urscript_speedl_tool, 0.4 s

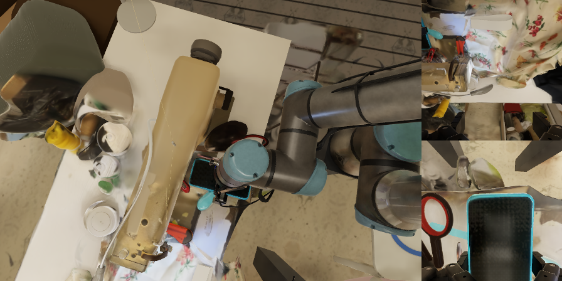R 29 823 38, -12 99 -7, -26 -10 -96, 80. L -97 402 -275, -46 87 16, -30 2 -95, 88. Camera 841, 0 98 18, 100 0 0

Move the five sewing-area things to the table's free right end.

speedl(in_tool([0.035, -0.014, -0.038, -0.10, -0.06, -0.02]), a=5) # right
rq_move(140) # right
speedl(in_tool([0.000, 0.000, 0.000, 0.00, 0.00, 0.00]), a=5) # left
rq_move(0) # left
